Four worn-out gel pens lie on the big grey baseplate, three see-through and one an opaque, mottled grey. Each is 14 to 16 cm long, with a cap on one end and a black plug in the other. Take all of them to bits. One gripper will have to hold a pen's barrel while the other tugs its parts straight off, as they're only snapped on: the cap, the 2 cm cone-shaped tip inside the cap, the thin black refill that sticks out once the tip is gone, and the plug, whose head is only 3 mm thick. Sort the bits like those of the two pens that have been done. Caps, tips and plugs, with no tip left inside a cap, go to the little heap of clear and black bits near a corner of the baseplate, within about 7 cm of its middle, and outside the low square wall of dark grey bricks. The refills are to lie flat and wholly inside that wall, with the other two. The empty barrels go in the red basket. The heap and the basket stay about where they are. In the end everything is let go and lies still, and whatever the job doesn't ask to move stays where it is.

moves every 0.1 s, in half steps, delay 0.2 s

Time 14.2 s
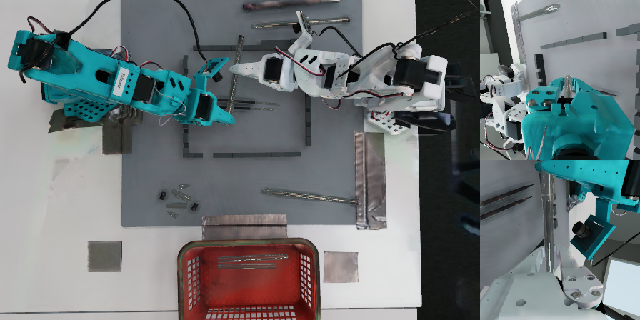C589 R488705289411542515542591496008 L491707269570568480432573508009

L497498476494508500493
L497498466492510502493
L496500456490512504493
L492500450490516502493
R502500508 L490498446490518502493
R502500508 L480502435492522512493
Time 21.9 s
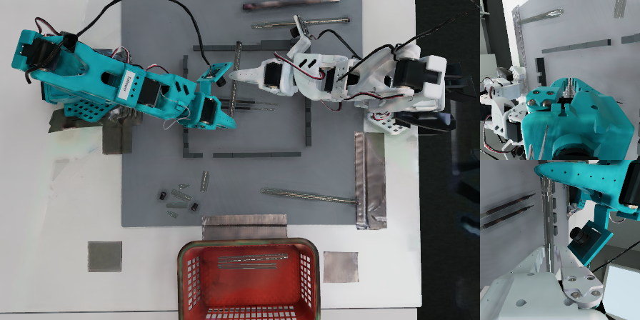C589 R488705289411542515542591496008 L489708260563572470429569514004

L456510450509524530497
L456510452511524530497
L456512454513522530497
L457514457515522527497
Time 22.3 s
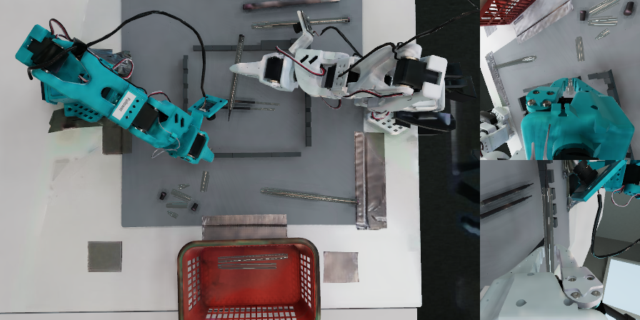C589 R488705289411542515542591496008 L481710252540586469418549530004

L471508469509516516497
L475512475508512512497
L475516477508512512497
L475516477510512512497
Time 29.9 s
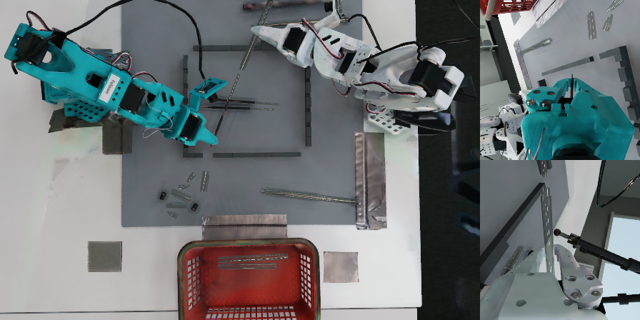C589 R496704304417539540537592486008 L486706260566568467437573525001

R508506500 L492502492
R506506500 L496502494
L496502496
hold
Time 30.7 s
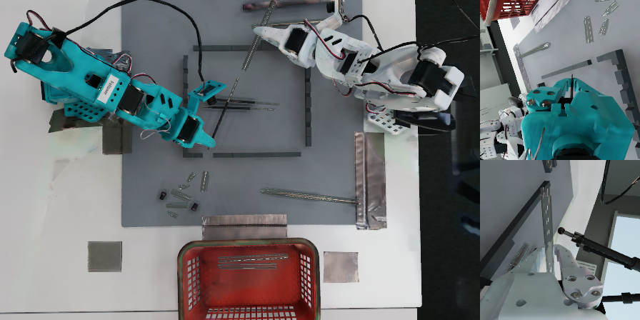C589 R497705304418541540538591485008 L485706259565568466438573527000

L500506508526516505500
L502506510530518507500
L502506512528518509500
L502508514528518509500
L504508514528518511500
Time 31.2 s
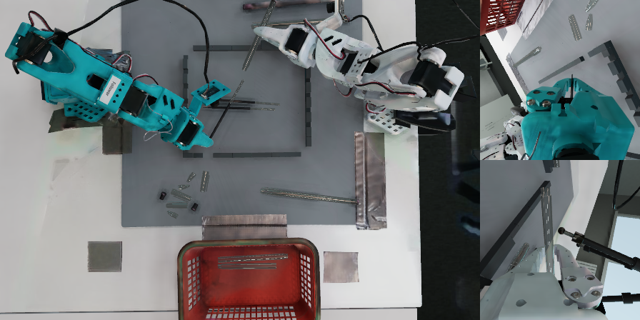C589 R497705304418541540538591485008 L484708259557577471441563550000

L504508514526518511500
L503508516526520511500
L501508516526520513500
L502508514524520515500
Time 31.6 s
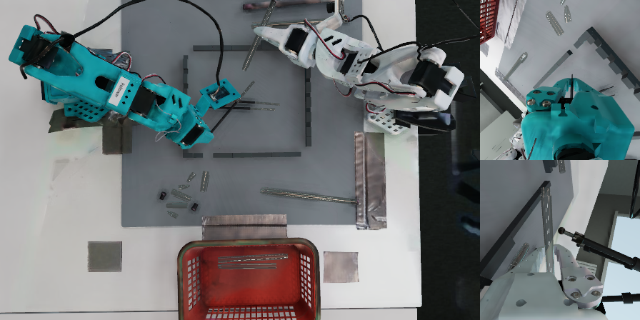C589 R497705304418541540538591485008 L484709261547585478447547571000

L502508514522522515500
L502508514520522515500
L501510516520524515500
L501510516517524517500
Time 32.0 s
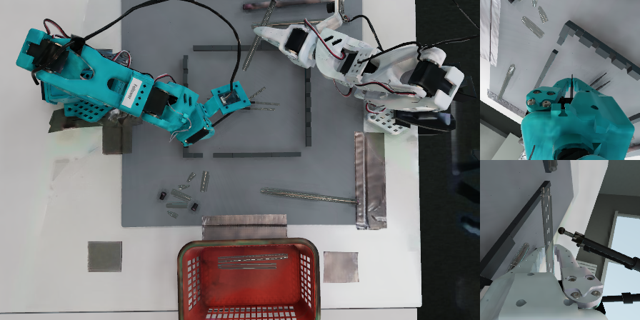C589 R497705304418541540538591485008 L483710263535592485458530586000

L502510514517524519500
L504508514515524517500
L501510516513524518500
L501510516511526518500
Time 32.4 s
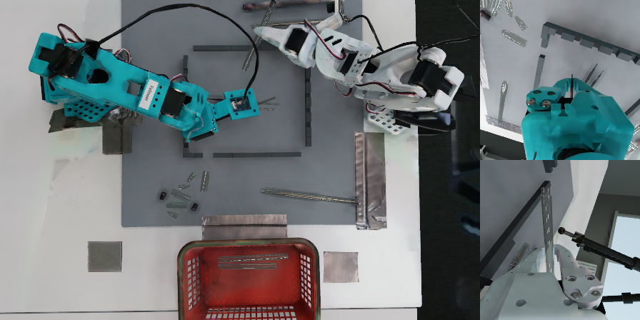C589 R497705304418541540538591485008 L483712265522597492475514596000

L502512514511526518500
L502512514509526520500
L502516514507526520500
L502518514505522518500
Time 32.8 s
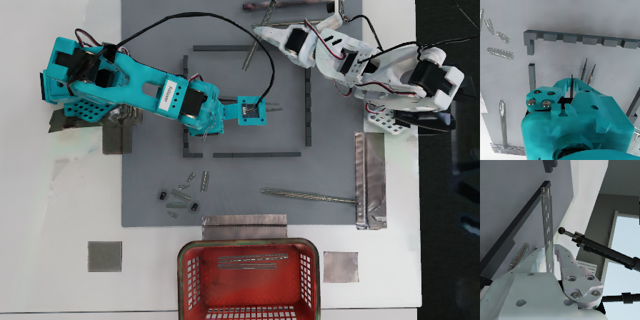C589 R497705304418541540538591485008 L483714267507600497495503600000

L500514512504512512500
L502512506502504506500
L502514506
L502516506
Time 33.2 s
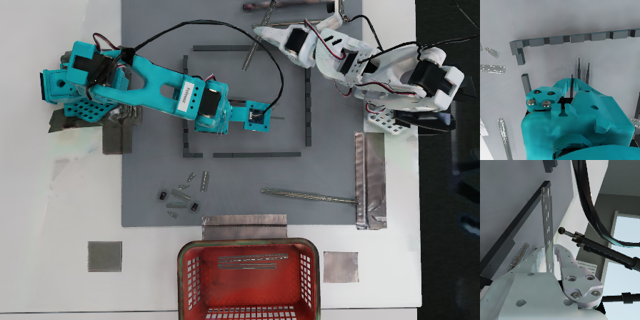C589 R497705304418541540538591485008 L483717269498600499507501600000

L502518504
L502512504
L502508506500498502514
L502504506500498500512
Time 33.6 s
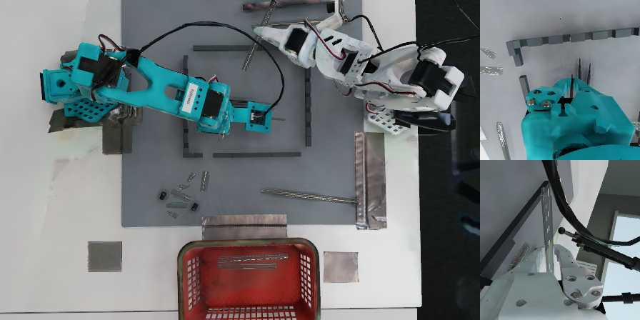C589 R497705304418541540538591485008 L483719268498600499507501600000

L502504504500498500509
L504504504
L504502504
hold
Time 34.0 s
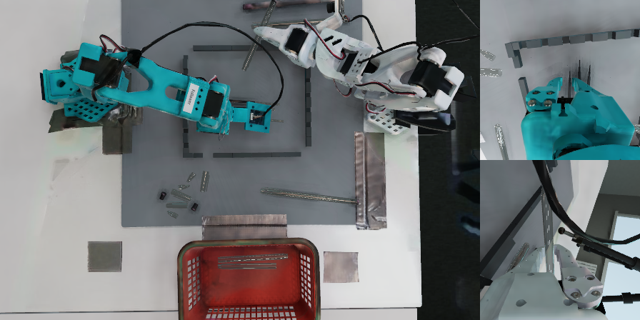C589 R497705304418541540538591485008 L483719269498600500507501600012

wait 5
L500488500500500496500
L500474500498500494500
L500466500498500492500
L500462500498500490500
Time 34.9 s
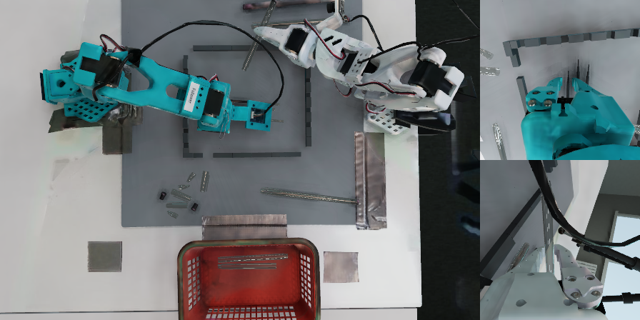C589 R497705304418541540538591485008 L483718269500600499506501600012

L500474500498456494500
L500490500496410500500
L496498500496398504500
L496498500496398504500
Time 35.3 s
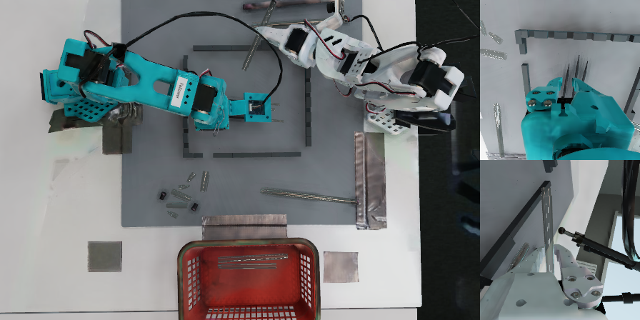C589 R497705304418541540538591485008 L484713269504600498474503596012

R491500476500486500493 L498496498496398504500
R482500449500474500493 L498496498496402504500
R474498435500466500493 L492492512494436490500
R476500435500466500493 L483490523495470478500
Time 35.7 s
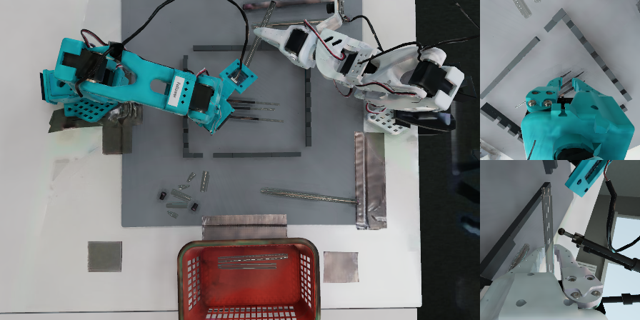C589 R496705301415540535539591488008 L483713271503600497413504548012

R476500435500466500493 L483488527495474474500
R476500435500466500493 L485488532495472474500
R474498433500466502493 L487486532495472472505
R472496435500468502493 L487488532495472474505
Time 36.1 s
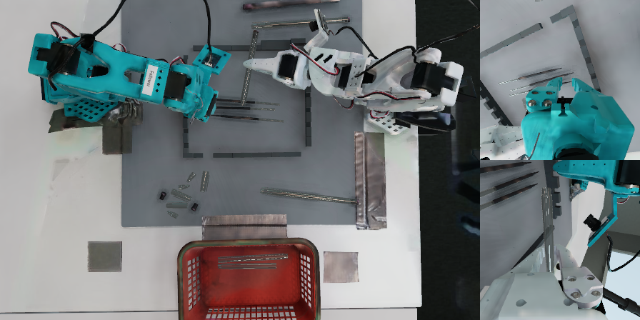C589 R493707288411543514543590496008 L479712276518598495407519532012

R468490437500468504493 L489488532497472474505
R468488437500470506493 L489488532497470474500
R477490459500482506493 L489488532497470474500
R487492484500492506493 L489490530497470474500
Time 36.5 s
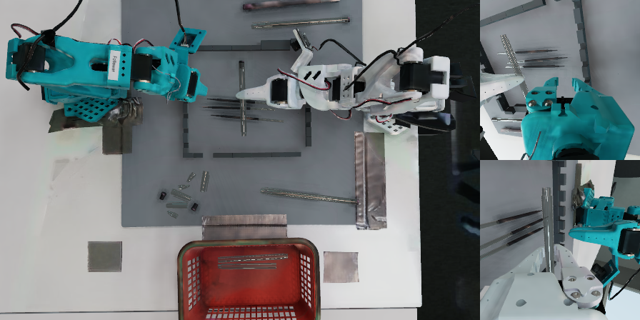C589 R489707276411545496545589505008 L477710282536593498408536513018

R490492492500496506493 L491490530497470476500
R490490492 L491492530499470476500
R490490492 L497492530499472476500
R490490492 L501492532501472474500
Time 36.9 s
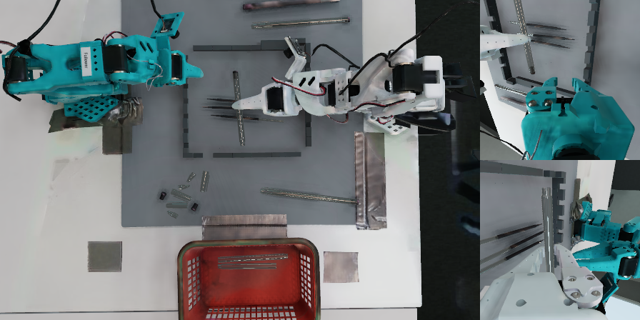C589 R489707275411545494544589506008 L475707289553585506415553494018

R492492496 L515492529503478476500
R494496496 L529496525503484478500
L531500517501490484500
L524506509500496494500
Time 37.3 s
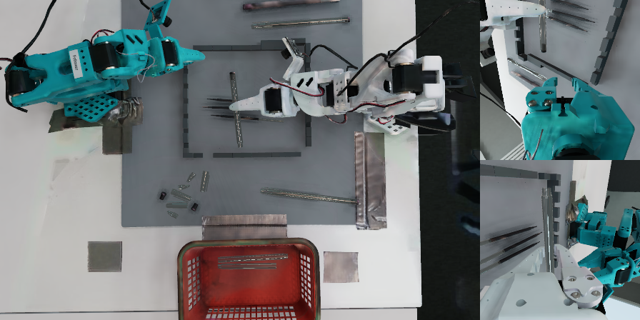C589 R488706274410543493542590506008 L479705295567573516429569484018

L520504507500498496500
L516504501500500496500
L512506494498504498500
L512504492
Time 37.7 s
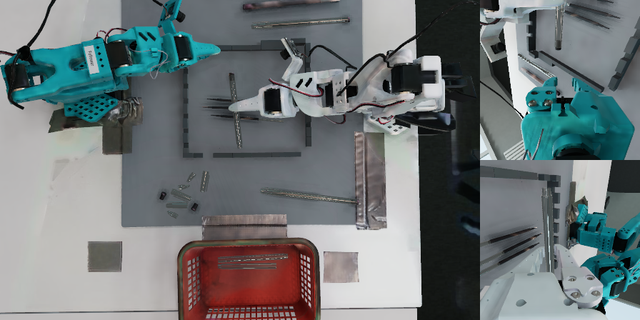C589 R488706274410543493542590507008 L483706296569570517432572484018

L512504490498506498500
L514500490500506496500
L512502488498506498500
L508500492
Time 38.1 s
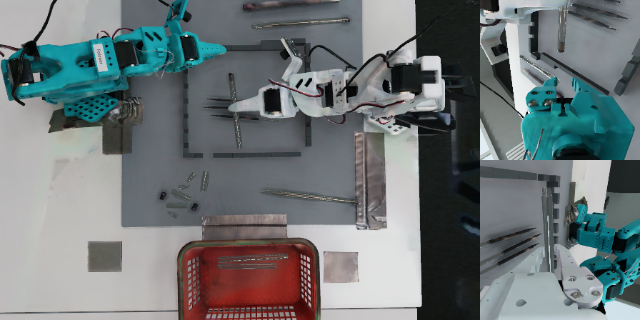C589 R487706274410543493542590507008 L485707296570569517433572485018

L504498494
L502498494
L502498494
L502498496
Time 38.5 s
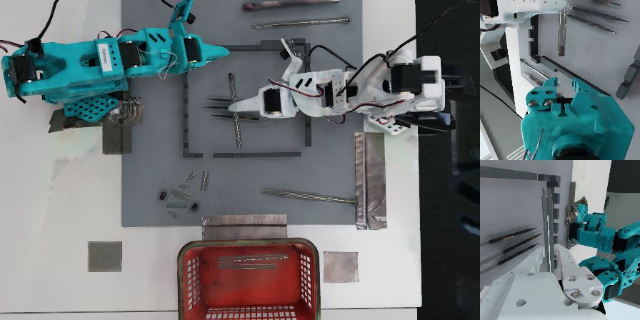C589 R487706274410543493542590507008 L486708295570569516432572486018

L502498496
L502496496
L502498498
hold
hold
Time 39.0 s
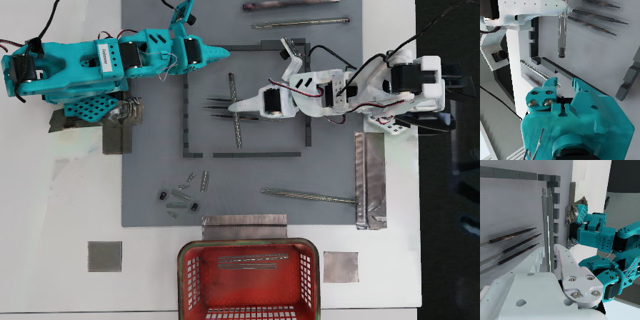C589 R487706274410543493542590507008 L486708295571569515432572486018

hold
L510504488498506498500
L517510481498510500500
L513512480496510502500
L508510486498506502500
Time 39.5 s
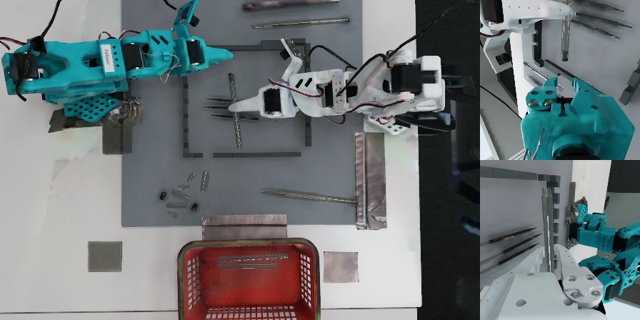C589 R487706274410543493542590507008 L488708293572568512433573488018

L506506488498504502500
L504504486496504502500
L506504486496506500500
L504502490
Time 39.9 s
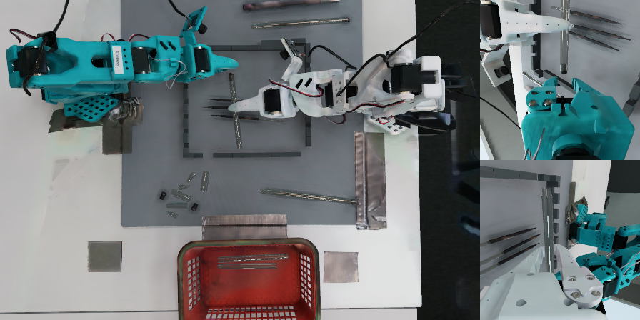C589 R487706274410543493542590507008 L490709290572569508432573488018

L504500494
L504498498
L504496500500500502495
L502498500500500502495
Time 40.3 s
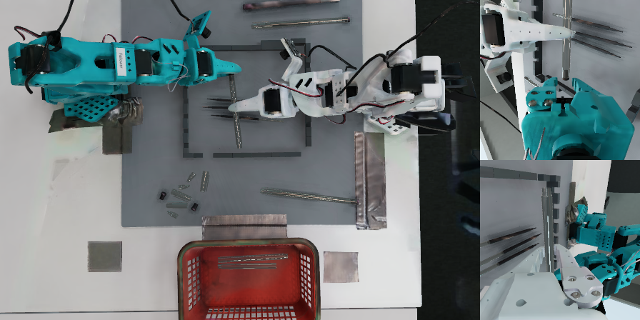C589 R487706274410543493542590507008 L491709289573568506433574489018

L502498500500500502484
L500500500500500502486
L500500500500500502494
L500500500500500500494
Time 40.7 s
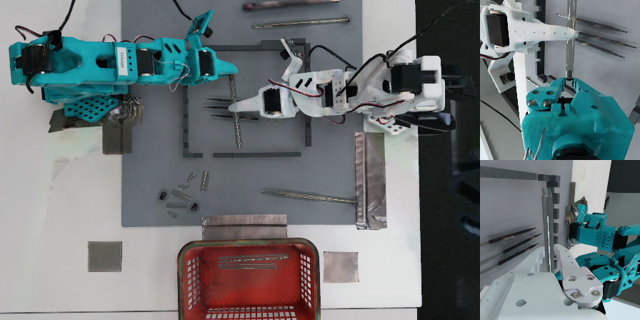C589 R487706274410543493542590507008 L492708289573568506433573489007

L500500500500500500494
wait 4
L500500512504498500494
L497500522506494502494
L495500528508492502494
L495500534508490500494
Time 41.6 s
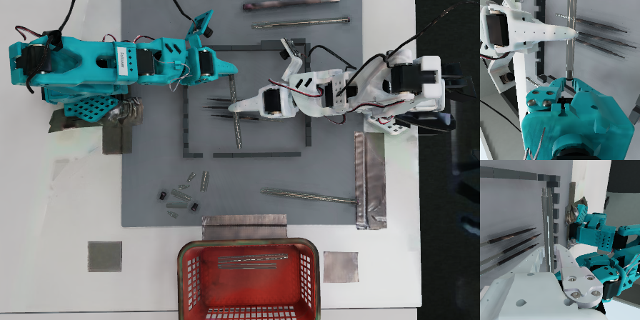C589 R487706274410543493542590507008 L492708289573568506433573490007

L495502534506488500494
R502500496 L495504528504490502494
R502500494 L493504528504490502494
R500500494 L493502534506486502494
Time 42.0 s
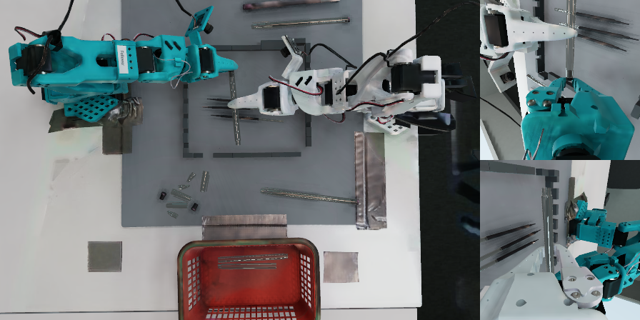C589 R487706275410543495542590506008 L492708291573568508432573492007

R500500494 L493502538506486502494
R502500494 L491504542506484502494
R500500510 L495502518504494502494
R500500510 L498502510
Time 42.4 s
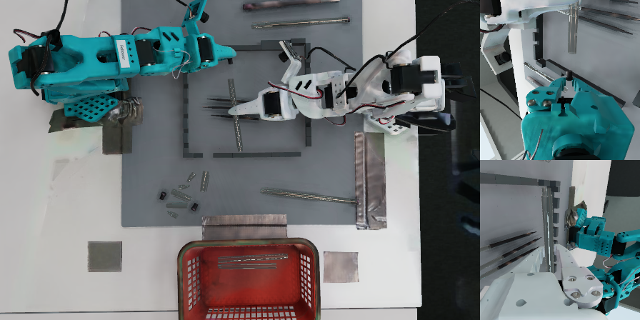C589 R487706272410542491542591507008 L491708297571569516432573489007

R500500506 L498502506
R500500506 L498502506
R500500504 L498502504
L498502506
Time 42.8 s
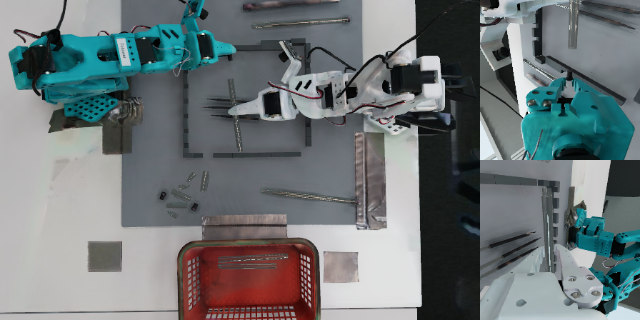C589 R487706272410542491542591507008 L491708297571569517432573488007

L498502504
hold
hold
hold
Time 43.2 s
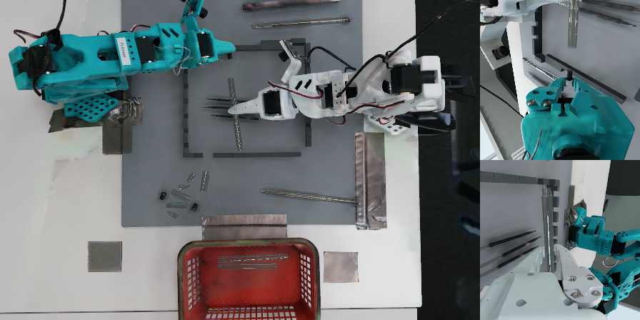C589 R487706273410542491542591507008 L490708298570569518432572488007

R507488474504486496493 L480500499500498504494
R512476448506474492493 L462500497498496510494
R512464430506464496493 L456500496496496512494
R513462426510462498493 L460498497496496510494
R504468454504476504493 L478498497
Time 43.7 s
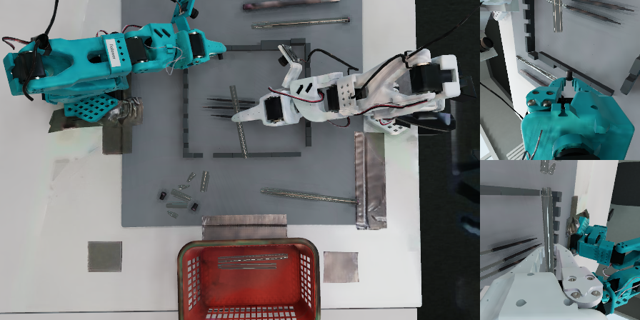C589 R490704266415550482548587515008 L484708298566573518428568486007

R506470452504476502493 L482498485494500504494
R512468436508468496493 L473504473488502510494
R506470450506474502493 L483502479492502506494
R508472450506474502493 L485500465488508506494
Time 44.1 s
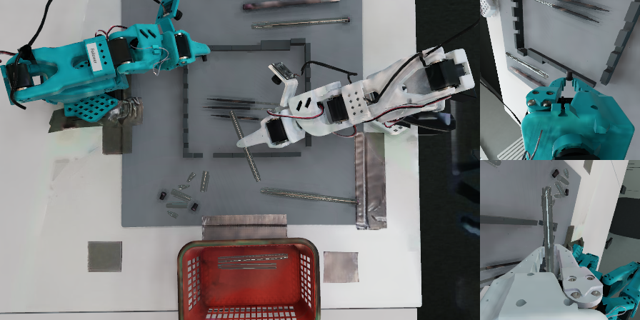C589 R492699255421553469546584528008 L479709296560578516424562482007

R514472438508468498493 L478504447480510509494
R510476450506476500493 L487502462486510506494
R512484450508476498493 L489502460488514506494
R516480435510468496493 L484504445484516511494
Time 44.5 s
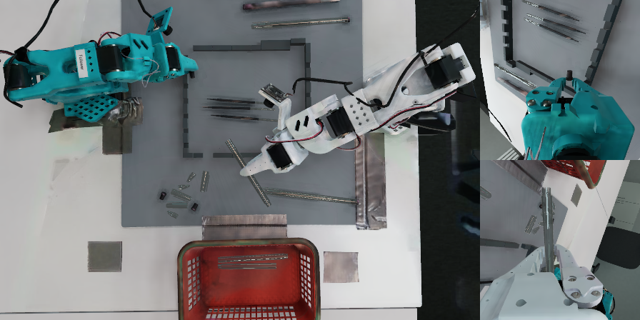C589 R493693247426554459540584538008 L476709289557582506420557480007

R514484448508474498493 L489500458488514508494
R514490448508476498493 L489502460490514508494
R516488435512470496493 L486502445486518512494
R514490444510474496493 L489502458490516510494
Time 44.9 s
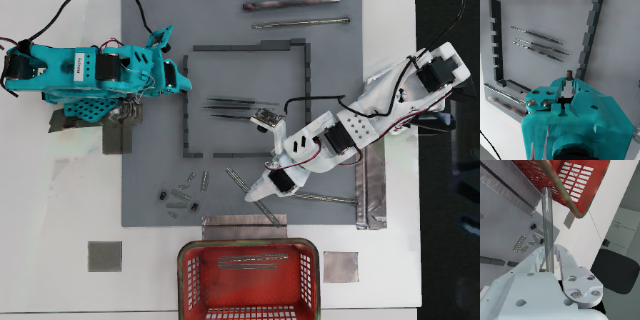C589 R495690237435558451535580549008 L473711281551586494415549482007

R516496445508476498493 L487504460492516514494
R518496431512470498493 L486504447489518516494
R518496441510474498493 L490502454492516512494
R518502443510476498493 L490502452494514514494
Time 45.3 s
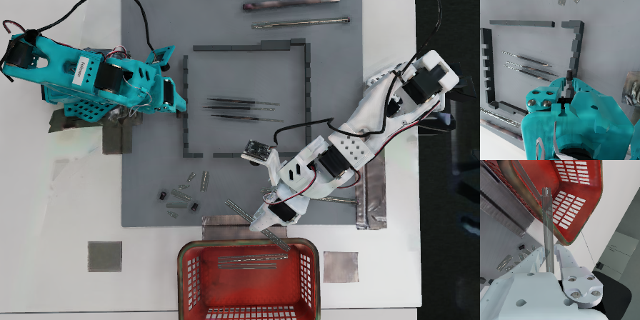C589 R497688225446563444526576560008 L470711271542589482409540489007

R520506431514472496493 L486504443493516518494
R518504445510478498493 L487504458498514512494
R516514447510480498493 L488504456498510512494
R516522437514476498493 L486506443497508516494
